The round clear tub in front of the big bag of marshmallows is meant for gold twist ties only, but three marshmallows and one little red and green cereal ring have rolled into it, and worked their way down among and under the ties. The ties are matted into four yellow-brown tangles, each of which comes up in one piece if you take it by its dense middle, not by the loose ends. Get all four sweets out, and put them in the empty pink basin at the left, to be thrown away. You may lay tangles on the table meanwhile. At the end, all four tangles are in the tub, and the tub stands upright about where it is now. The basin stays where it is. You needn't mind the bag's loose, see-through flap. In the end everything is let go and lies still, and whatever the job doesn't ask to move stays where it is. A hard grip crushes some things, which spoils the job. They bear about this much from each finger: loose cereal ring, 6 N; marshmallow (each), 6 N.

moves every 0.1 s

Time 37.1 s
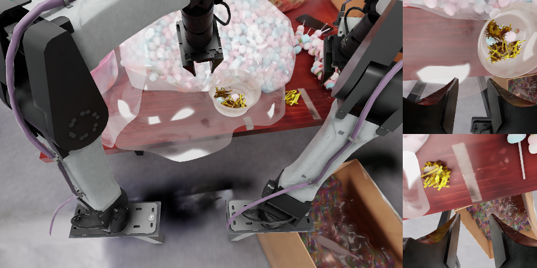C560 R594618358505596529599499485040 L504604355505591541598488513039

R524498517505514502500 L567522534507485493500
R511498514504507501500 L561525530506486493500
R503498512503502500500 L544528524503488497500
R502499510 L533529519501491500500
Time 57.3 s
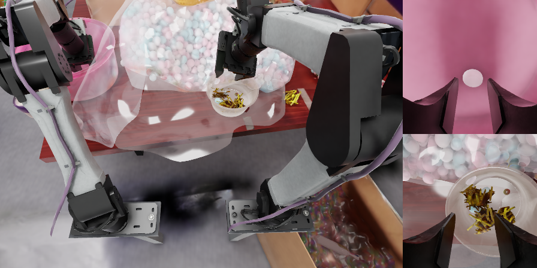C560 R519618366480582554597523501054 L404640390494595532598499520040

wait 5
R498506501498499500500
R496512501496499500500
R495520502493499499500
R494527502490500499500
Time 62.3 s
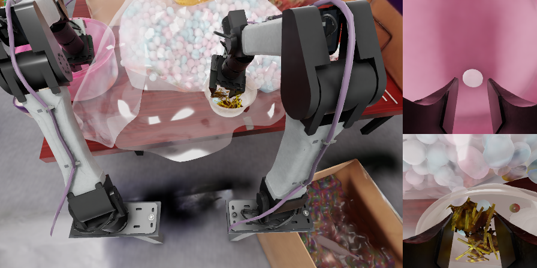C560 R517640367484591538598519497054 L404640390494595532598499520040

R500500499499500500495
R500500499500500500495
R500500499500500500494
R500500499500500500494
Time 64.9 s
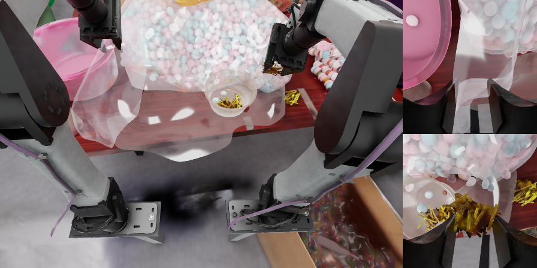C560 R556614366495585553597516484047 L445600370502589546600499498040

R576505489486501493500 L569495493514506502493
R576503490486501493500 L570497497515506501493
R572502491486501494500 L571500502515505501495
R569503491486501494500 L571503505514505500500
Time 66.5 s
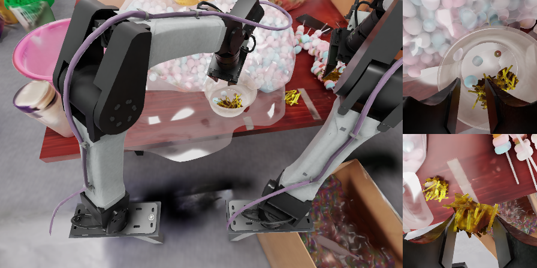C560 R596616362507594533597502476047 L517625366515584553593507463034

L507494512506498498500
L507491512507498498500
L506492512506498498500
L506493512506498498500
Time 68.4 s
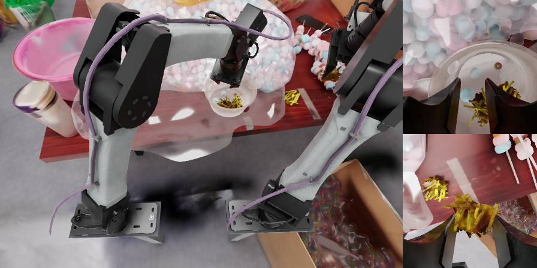C560 R596617362506594532597502476047 L520631370512583554593509466034

L501516499496501502500
L500516498496501502500
L500516498496501503500
L500515498497501502500
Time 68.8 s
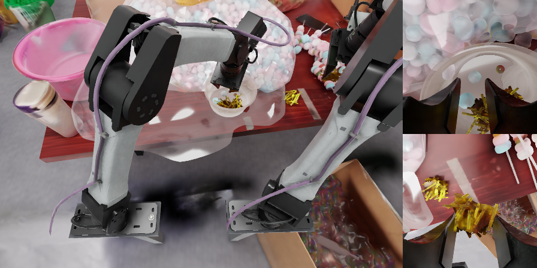C560 R596617362506594532597502476047 L520636370509585552593511465034

L500513498497501502500
L500511498497501502500
L500510498497501502500
L500508498
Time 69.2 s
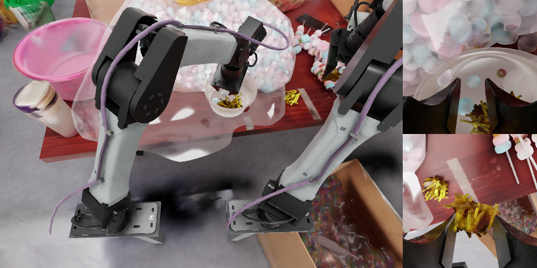C560 R596617362506594532597502476047 L520639370508586550593512465034

L499506497
L499504497
L499503497
L499503497
L499503497
L499503497
L499503497
L499503497
L499503497
L499503497
L499502497
L499502497
L499502497
L499502497
L499502498
L499502498
L499502498
L499502498
L499502498
L499501498499500501493
L499501498499500501493
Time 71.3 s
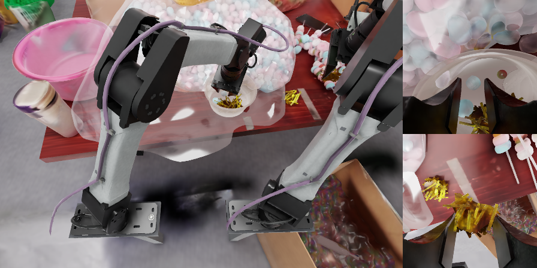C560 R596617362506594532597502476047 L520641370507587549593512465029

L499500498499500501492
hold
L500499500500500500494
hold
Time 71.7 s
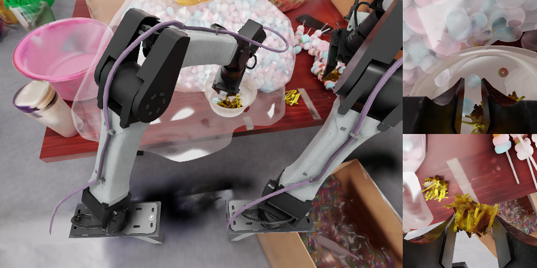C560 R596617362506594532597502476047 L519641369507587549593512465022

L501499502501500500493
L501499502501500499495
L501499502
hold
L502488502502500498500
L503477502504500496500
L503462501507500494500
L504447500509501492500
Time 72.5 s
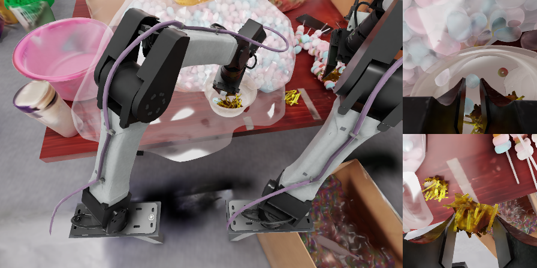C560 R596617362506594532597502476047 L519640369507587549593512465019

L503438499511501491500
L502436498511501490500
L499454496508500493500
L498473496505500496500
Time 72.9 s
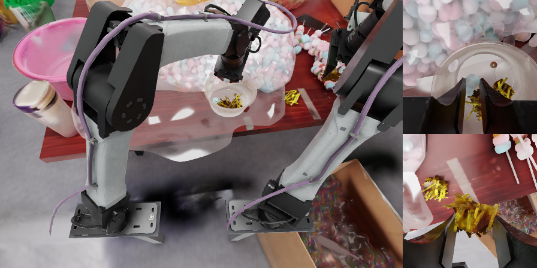C560 R596617362506594532597502476047 L521625370514581557593508465019

L498486496
L498490497
L499488498
L499487498502500498500
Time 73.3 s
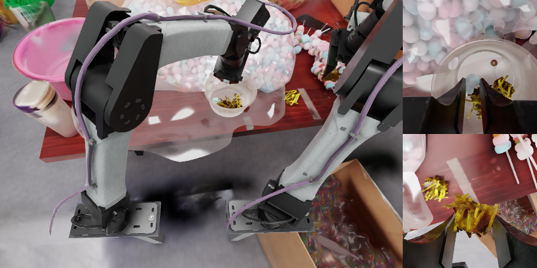C560 R596617362506594532597502476047 L520626369514582556593508465019

L500486499502500498500
L501486500503500497500
L500490500
L500497500
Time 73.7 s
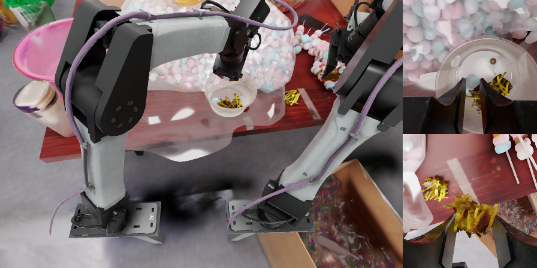C560 R596617362506594532597502476047 L520622368516580558593507465019

L501501501
L501503502
L501503502
L501503502
L501503502
L501503502
L501503501
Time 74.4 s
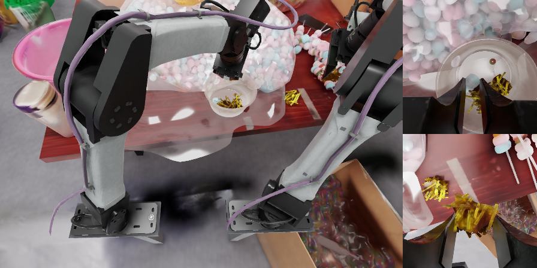C560 R596617362506594532597502476047 L520621368516580558593507465019

L501503501
L500504501
L500503500
L491494500
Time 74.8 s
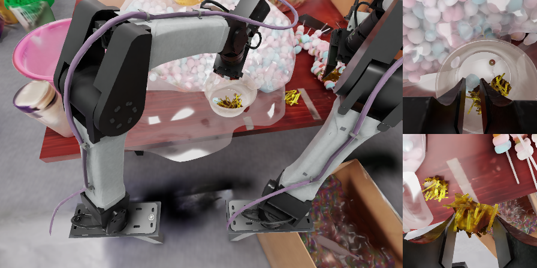C560 R596617362506594532597502476047 L520621369516579559593507465019

L483484499
L465472498499498501500
L447460496499496500500
L428455494499493500500
L419458491499491500500
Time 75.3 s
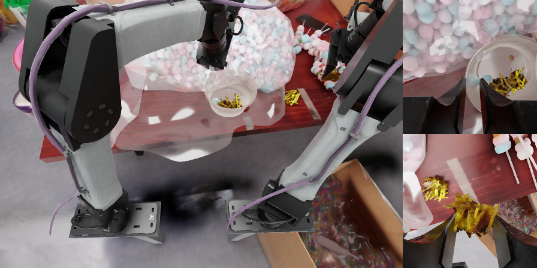C560 R596617362506594532597502476047 L506612370513578561596505472019

L417467488498491500500
L418475486497492501500
L419479489496493501500
L420480492496493500500
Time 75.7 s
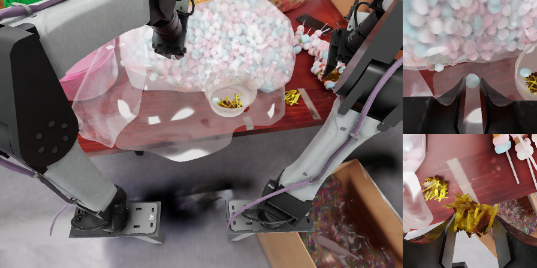C560 R596617362506594532597502476047 L479603371505578562599505485019

L422482498497493499500
L424484502497493499500
L427486509497494499500
L430484517499494498500
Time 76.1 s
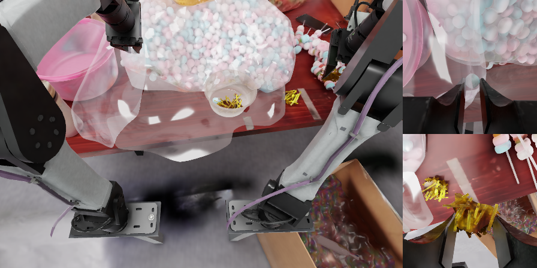C560 R596617362506594532597502476047 L452600374497579561600504500019

L433487529499495498500
L436497534498495498500
L438502536497495498500
L438502535497494497500
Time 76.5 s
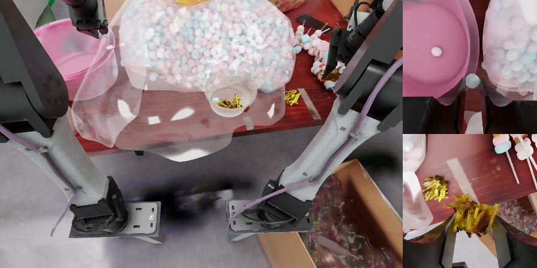C560 R596617362506594532597502476047 L429599387491579561599503511019

L438506535498493497500
L439512534498492497500
L452536525496495497500
L464555518494499497500
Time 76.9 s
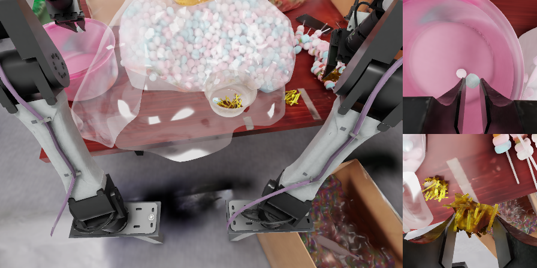C560 R596617362506594532597502476047 L410606399486580559598501521019

L479569510494502497500
L486573511496503497500
L491567508498503498500
L491557510
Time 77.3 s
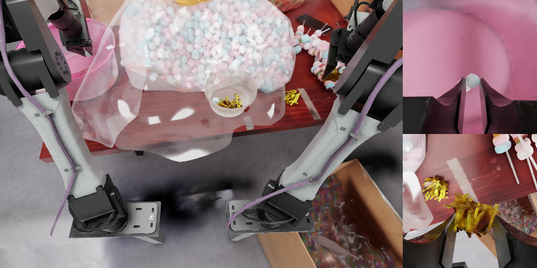C560 R596617362506594532597502476047 L406628399489585552598500521019

L492541510503502500500
L492530510504501500500
L493520509503501500500
L494515506
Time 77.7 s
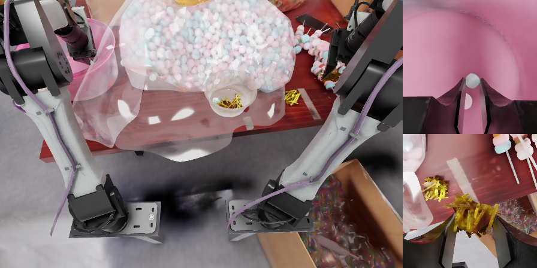C560 R596617362506594532597502476047 L406637401488584554598501520019

L495511503501501499522
L496510501500501499522
L496510499500501499516
L496510498
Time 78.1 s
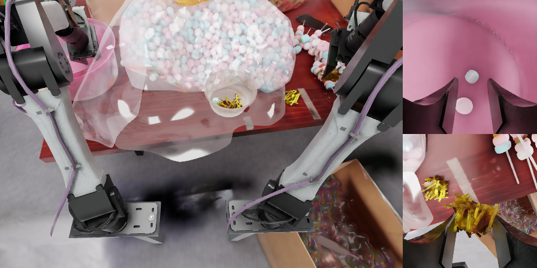C560 R596617362506594532597502476047 L405637402488583555598501520040

L497510498
L496507498
L497506499
L498506499
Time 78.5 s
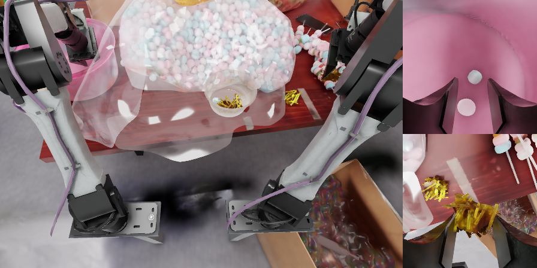C560 R596617362506594532597502476047 L404639402489583555598500520040

L501504500
L501501500
hold
hold
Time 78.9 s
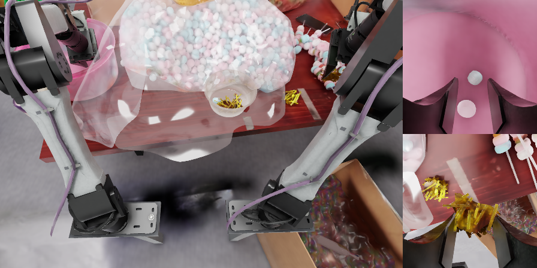C560 R596617362506594532597502476047 L404640402490583554598500519040

hold
L502486499
L503473498
L506450496501500500500
L508427495503500501500
L511405495505500501500
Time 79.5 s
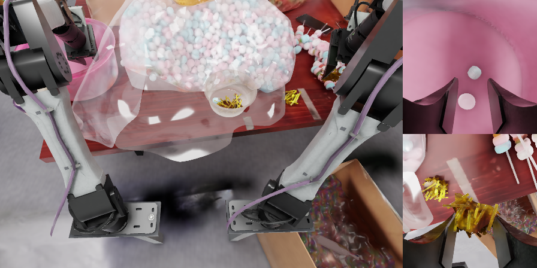C560 R596617362506594532597502476047 L405634401490584553598500519040

L514389492506500502500
L526389482506501501500
L541400471504502500500
L561432456502506499500
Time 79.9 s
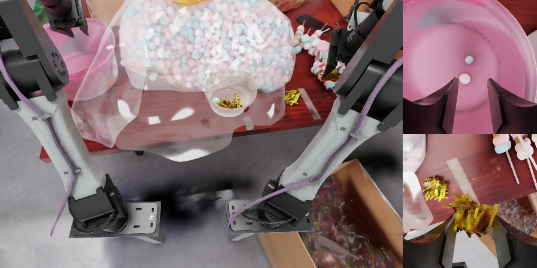C560 R596617362506594532597502476047 L410606400490580560599501516040

L572454450502508498500
L577474445502509497500
L575481451504509497500
L573483461507508497500
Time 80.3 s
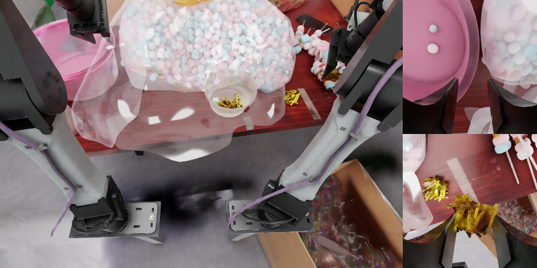C560 R596617362506594532597502476047 L434602382500582558600498502040

L573483466509508497500
L574484472510507497493
L574486475510506497493
L573489482510505498488
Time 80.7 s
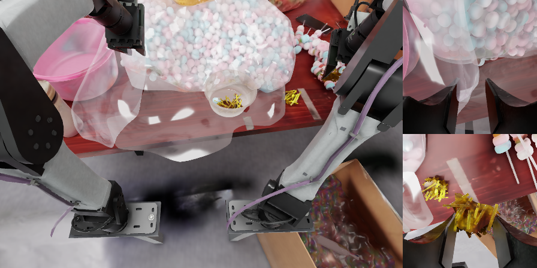C560 R596617362506594532597502476047 L461603371513580559599495486033

L572492486510504498492
L572495493510504498495
L571496498510503497500
L571496505510502496500
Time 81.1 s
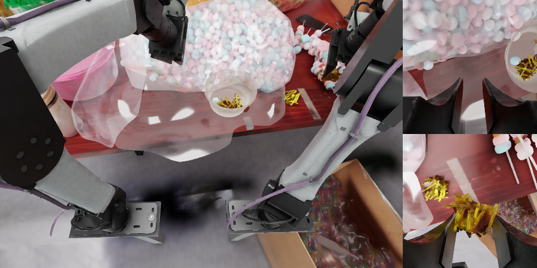C560 R596617362506594532597502476047 L487605366523576560596494471027

L572502510509502496500
L573509512507502497500
L575505515508503496500
L572497518511503495500
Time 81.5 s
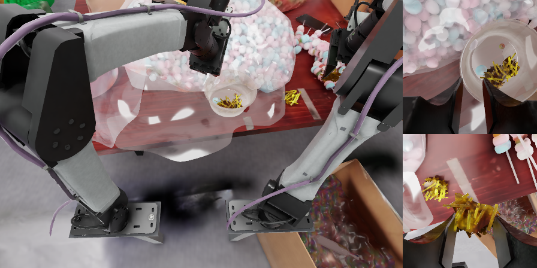C560 R596617362506594532597502476047 L511614365530577557592494460027

L568493519512502494500
L552499517508500496500
L539506515505498498500
L523511513502496500500
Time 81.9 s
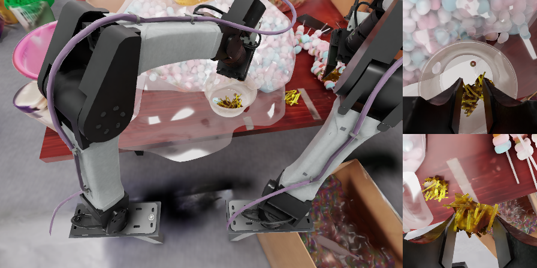C560 R596617362506594532597502476047 L527621367534575556589494454027

L515513510501495502500
L509503509502495501500
L508492508504496499500
L506484507505496498500
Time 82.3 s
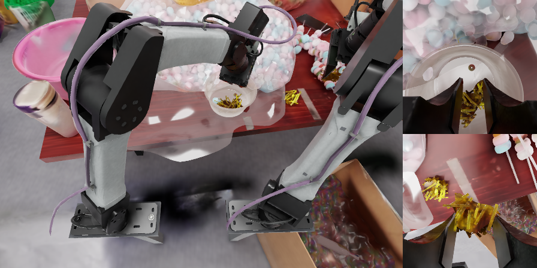C560 R596617362506594532597502476047 L529627367532578554589496454027

L505482508505495498500
L505482508505495498500
L505482507505495498500
L504487505504496498500
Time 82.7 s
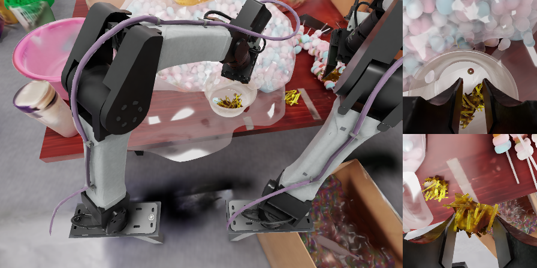C560 R596617362506594532597502476047 L530624369531576557590496456027

L501493502502498499500
L500495501
L500495501
L500495501
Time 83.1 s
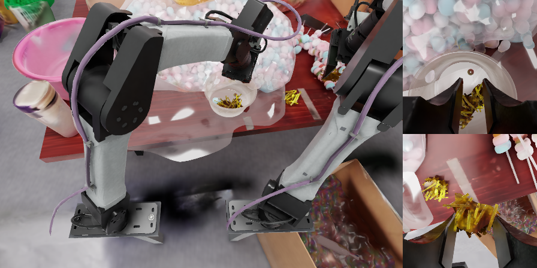C560 R596617362506594532597502476047 L530624369530576558591496458027

L501495501
L501496501
L501496501
L500496500
L500497500
L500497500
L500497500
L500497500
L500497500
L500497500
L501497500
L501497500
hold
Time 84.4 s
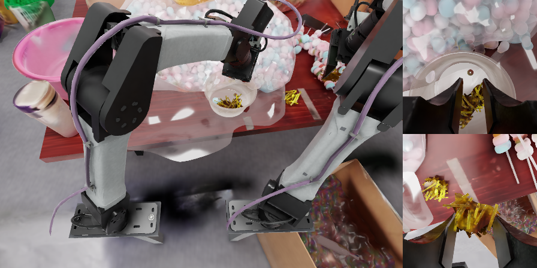C560 R596617362506594532597502476047 L530623369531575558591496458027

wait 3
L500505499499500501500
L500510499
L499516499498500502500
L499523499497499503500
L498530498495499505500
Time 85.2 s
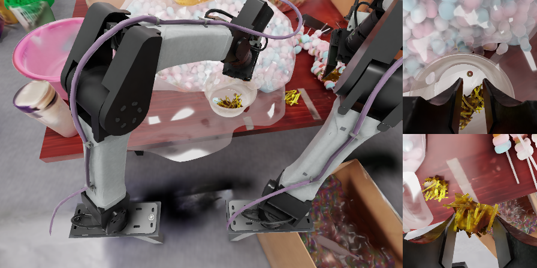C560 R596617362506594532597502476047 L530623370531574559590495458027

L497538497494500506500
L497544496492500507500
L497549496491500507500
L497549496491500508500
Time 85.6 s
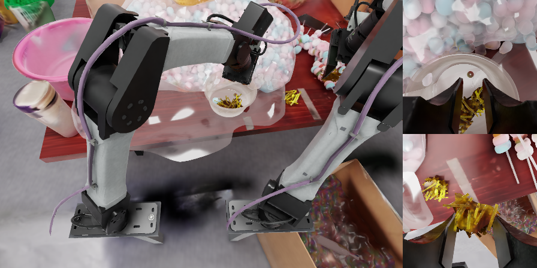C560 R596617362506594532597502476047 L530628369529577557591497458027

L497546496492500507500
L497541497493500507500
L497539497493500506500
L498537497494500506500
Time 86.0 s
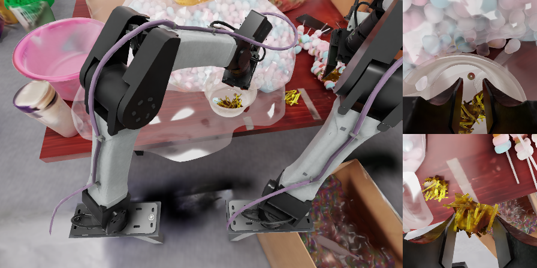C560 R596617362506594532597502476047 L530633369527579555591498458027

L497536496494500506500
L497534496494500505500
L497532496494500505500
L498529496495500505500
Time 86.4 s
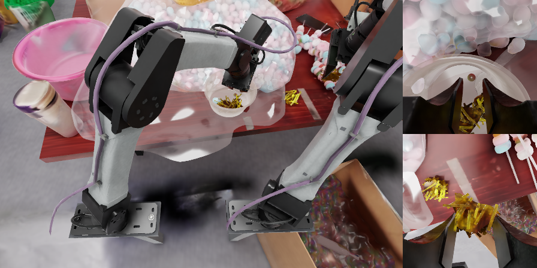C560 R596617362506594532597502476047 L530635369526580554591498458027

L497528497495500504500
L497527496495500504500
L497528496495500504500
L497528496495500505500
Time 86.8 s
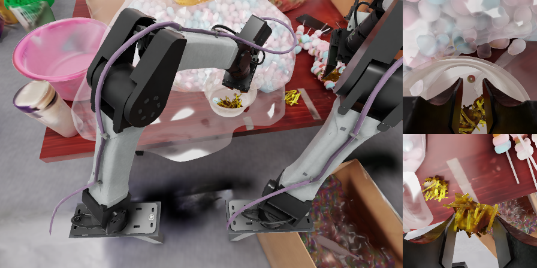C560 R596617362506594532597502476047 L530637369526581553591499458027

L496525496495500504500
L497516496497500503500
L498505498
L498504498
L498504498
L498503498
L498504498
L498503498
L498503498
L499503498
L499503498
L499503498
L499503498
L499503498499500501493
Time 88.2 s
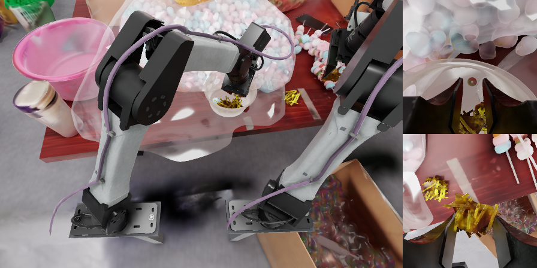C560 R596617362506594532597502476047 L530641369524583551591500458026

L499502498499500501493
L498502498499500501491
L497502498499500501495
L497503498499500501493
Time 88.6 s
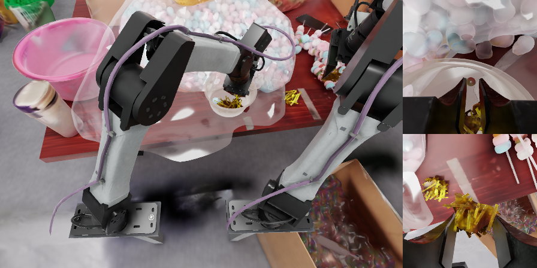C560 R596617362506594532597502476047 L531641368524583551590500457016

L497503498
L497503498499499501494
L497503498
L497503498
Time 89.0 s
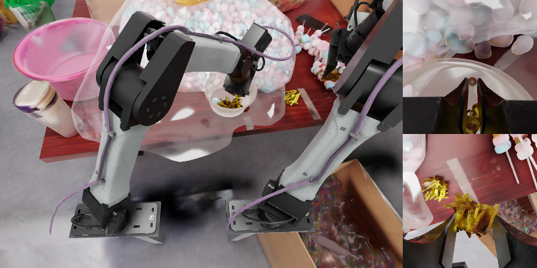C560 R596617362506594532597502476047 L531641368525583551590499457012

L497503498
L497491499501500499500
L497480499503500498500
L496463498505500495500
L495447497508500493500
L496436497510500491500
L501425502513500489500
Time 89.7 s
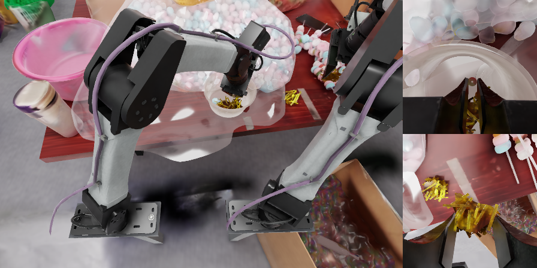C560 R596617362506594532597502476047 L528637366525582551590499457012

L504434506512500489500
L504450506510500491500
L503465505507500493500
L503471505506500494500
